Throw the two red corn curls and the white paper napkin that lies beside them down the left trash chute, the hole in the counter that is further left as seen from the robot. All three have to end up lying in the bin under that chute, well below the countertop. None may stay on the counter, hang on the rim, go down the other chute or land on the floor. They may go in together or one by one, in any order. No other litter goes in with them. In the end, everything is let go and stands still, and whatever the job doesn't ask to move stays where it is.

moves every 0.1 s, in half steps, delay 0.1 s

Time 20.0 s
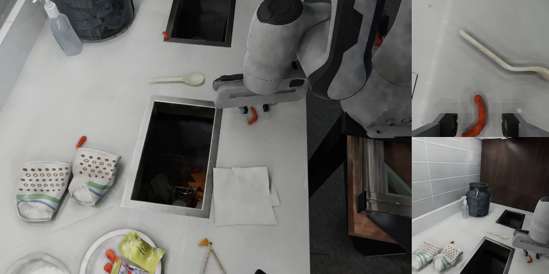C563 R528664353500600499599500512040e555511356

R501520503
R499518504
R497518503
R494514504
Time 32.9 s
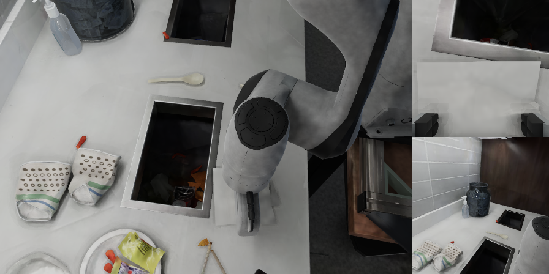C563 R517665303501600501498499600075e551516340

R491524490
R491524490
R489522489
R487518490
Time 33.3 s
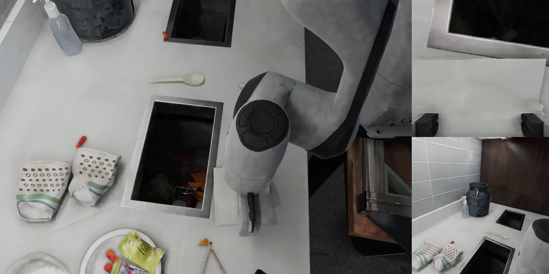C563 R517667303501600501498499600075e550517339

R487514490
R487512490
R487512490
R488512491
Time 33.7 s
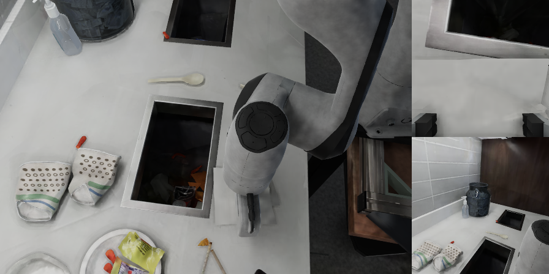C563 R517667303500600501498499600075e549518338

R490512492
R493510495
R495508496
R498506499
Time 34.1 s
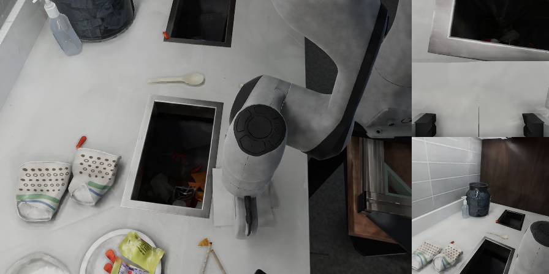C563 R516668302500600501499499600075e548519338

R500506500
R500506500
R500506500
R500506500
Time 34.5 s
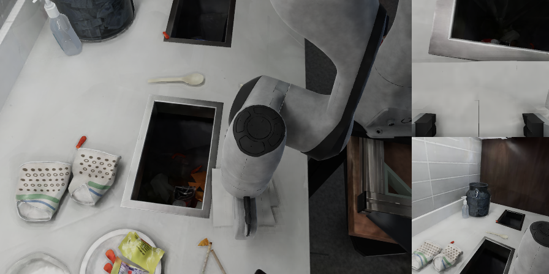C563 R515668302500600501499499600075e548519338

R500506500
R500506500
R500506500
R500506500
R500506500
R502506501501498498495
R502506501501498498495
R502506501501498498495
R505508504501500498491
R505506504501500498495
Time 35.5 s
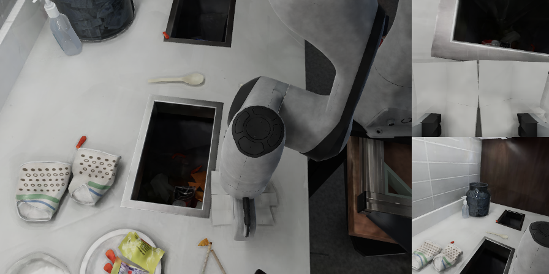C563 R515668301499600500499500600065e548519338

R505506504501500498491
R509506506501500496491
R509506506501500496491
R510506506501500496491
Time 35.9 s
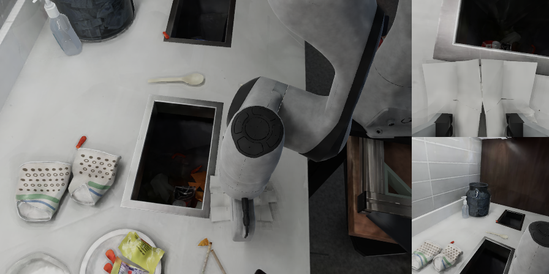C563 R514668301499600500499500600043e548519338

R512508507501500496491
R512506507501500496491
R512506509501500496491
R512506509501500496491
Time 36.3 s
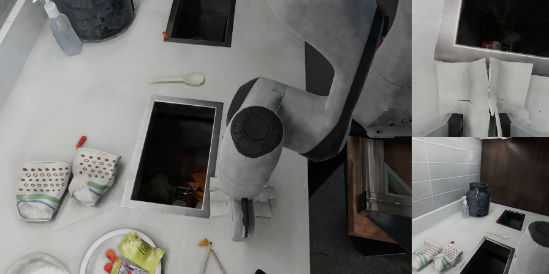C563 R514668301499600500499500600028e548519338

R512506509501500496491
R512508509501500496493
R512506507501500496492
R512506507501500496494
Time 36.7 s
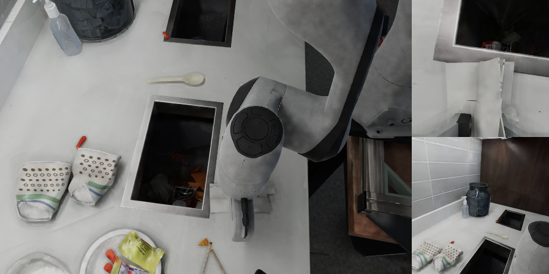C563 R514668301499600500499500600014e548519338

R512506507501500496495
R512506507501500496495
R512478507501500496506
R512452509
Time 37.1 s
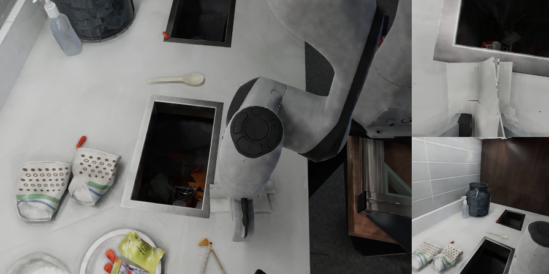C563 R514668301499600500499500600013e548519338

R503428514
R494408521
R486412531502480501506
R484422539503464503500
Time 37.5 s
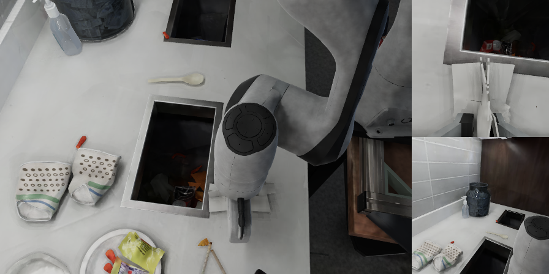C563 R513663299502600499500501600009e549517343

R484440545503452503506
R487454544503448503500
R482464545502446501500
R478470545502444501500
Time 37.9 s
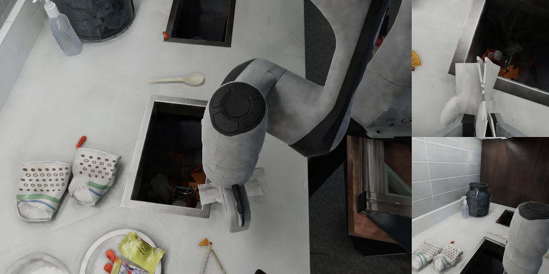C563 R508657303501600499478501598008e552514349

R470474544504442501500
R462476541503442503500
R458480539503440503500
R457484537504440501500
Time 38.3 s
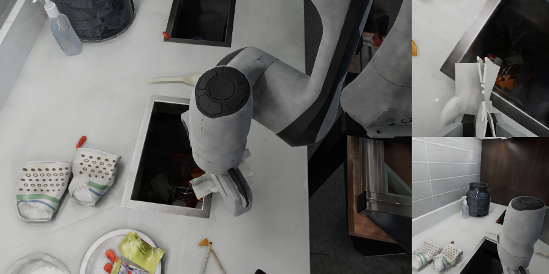C563 R503656308500600499453501588007e552513353

R457488537502440501500
R456492534502440501500
R454496534500440500506
R454496534501440498500
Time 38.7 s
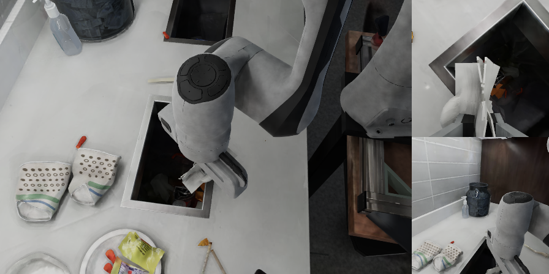C563 R496655313499600500430500572007e550514357

R455496532501438498500
R455496532501438498500
R456496530500438500500
R458498529500440500500
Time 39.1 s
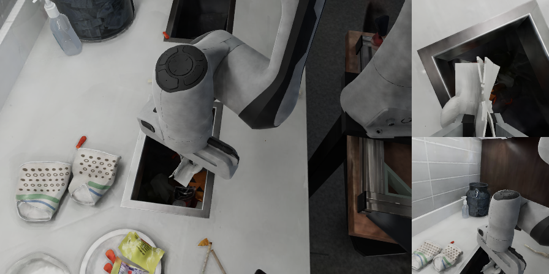C563 R490656318500600500413500549007e547517361

R464502526502440501500
R467508523502440501500
R473520519503454499500
R477528515501470498500
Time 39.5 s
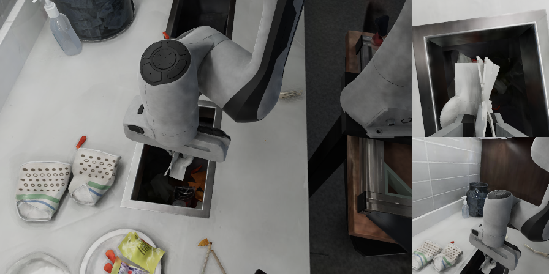C563 R484658322500600500403500524007e543520365

R482528512501482498500
R487526510500486500500
R490520509502488501500
R493514506501490503500
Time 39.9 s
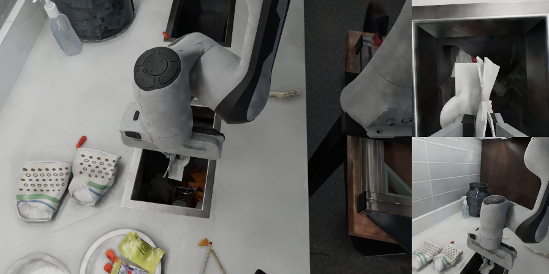C563 R482664323501600499402501518007e539525368

R493510502501492503500
R494506500501492503500
R494504500500494504500
R494504500500494504500
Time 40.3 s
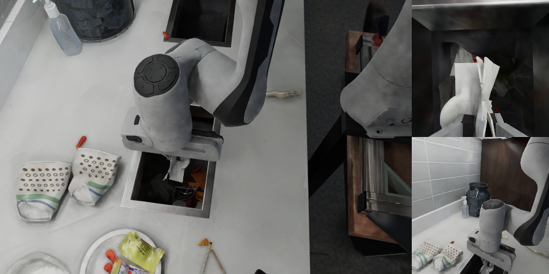C563 R482668324502600500401502516007e536528368

R494500500500494504500
R494494500500496504500
R492490499500496504500
R492486499500496504500
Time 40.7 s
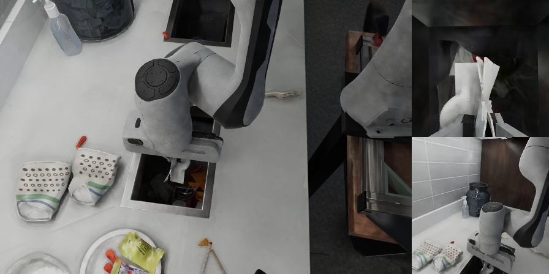C563 R482670324502600500401502515007e535529367

R494484500500496504500
R494484500500496504500
R496484500
R497486501
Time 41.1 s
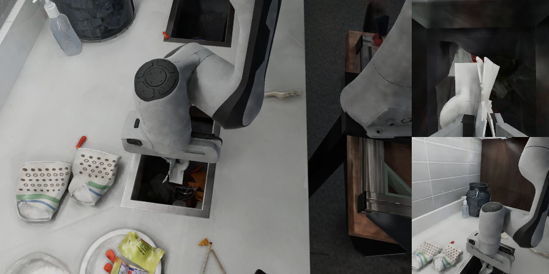C563 R481670323502600499401502515007e535530367

R500486504
R502488505
R502490505
R507494505
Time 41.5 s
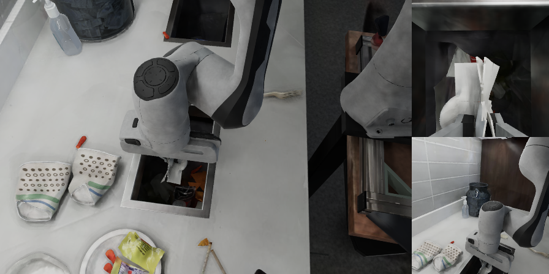C563 R480669323500600499401500514007e535529367

R509498504
R512500503
R510500502
R506500500
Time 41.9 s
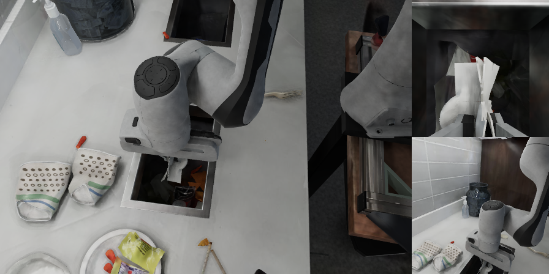C563 R481668323500600500401500513007e536528367

hold
hold
hold
hold
R498500499500502500540
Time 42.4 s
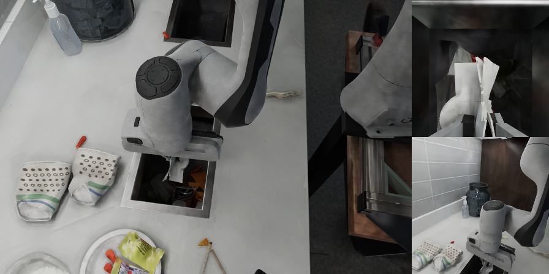C563 R481668324500600500401500513007e536528366

R500500500500502500540
R500500500500502500540
R500500500500502500538
R498500499500502500525
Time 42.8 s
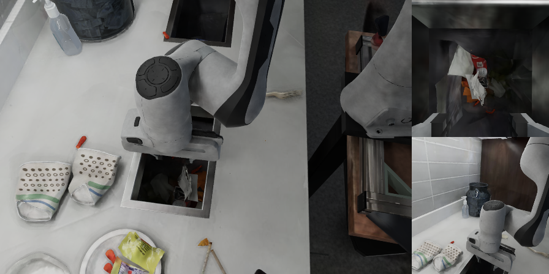C563 R481668324500600500401500513060e536528366

R498500499500502500510
hold
hold
hold
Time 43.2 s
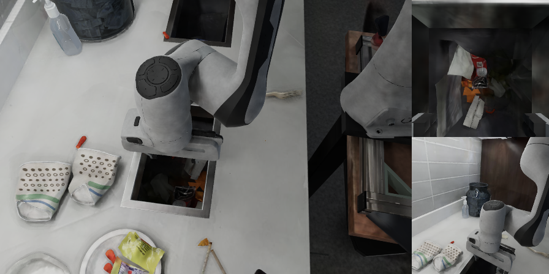C563 R481668324500600500401500513078e536528366

R500482504
R501462509
R503430519
R509402525
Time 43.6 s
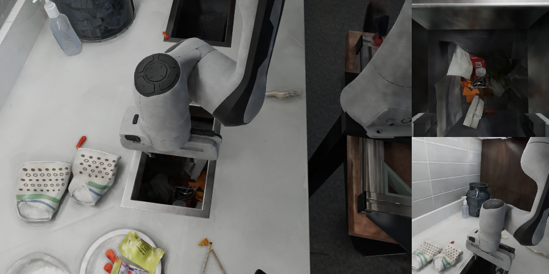C563 R480666324500600500401500515078e538526367

R514382536
R518374542503494499500
R519390540505494498500
R520410536505494498500
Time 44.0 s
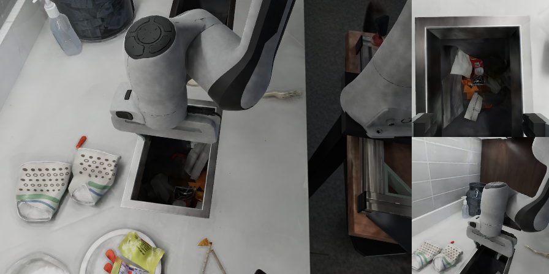C563 R480651327499600498401499516078e548517368

R519446523503496497500
R516474513
R513492505
R510500502500496496500
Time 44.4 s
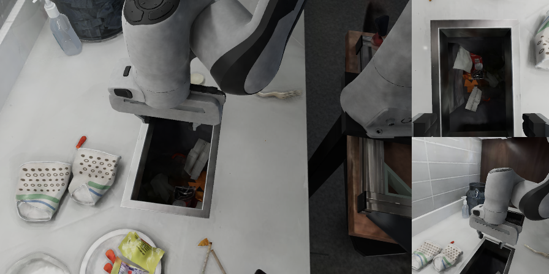C563 R481641330498600500401498516078e557511367

R506502502500496496500
hold
hold
hold
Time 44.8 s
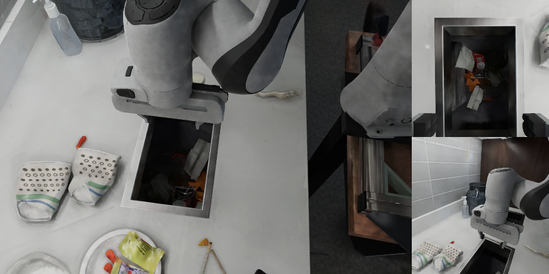C563 R482642331500600501401500514078e558510367

hold
hold
hold
hold
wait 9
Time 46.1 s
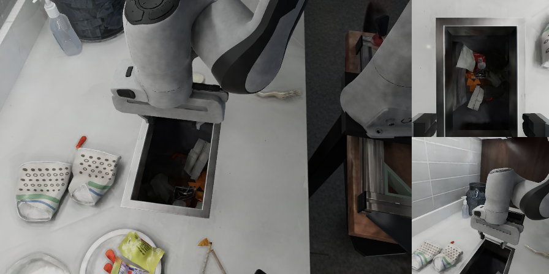C563 R482642331500600500401500514078e558510368

hold
hold
hold
hold
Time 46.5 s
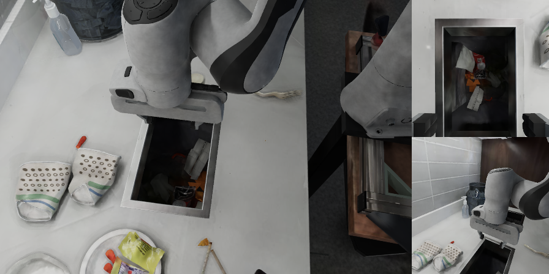C563 R482642331500600500401500514078e557511368

done
